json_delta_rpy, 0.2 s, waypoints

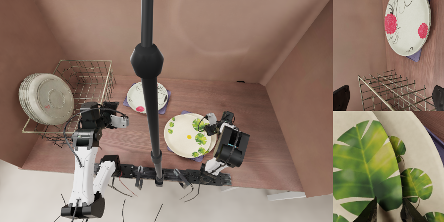R 307 -280 37, 44 30 -84, 46 -89 -7, 21. L 227 232 301, 82 -18 -54, -53 7 -84, 81. Camera -180 -30 964, 54 2 -84, 8 -100 2

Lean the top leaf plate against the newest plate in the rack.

{"right": {"position": {"x": -10.4, "y": 14.7, "z": -5.3}, "rotation": {"roll": 1.5, "pitch": 1.9, "yaw": 0.5}, "grip": 0.23}, "left": {"position": {"x": -12.8, "y": -51.0, "z": -34.9}, "rotation": {"roll": -2.3, "pitch": 2.8, "yaw": -13.0}, "grip": 0.78}}
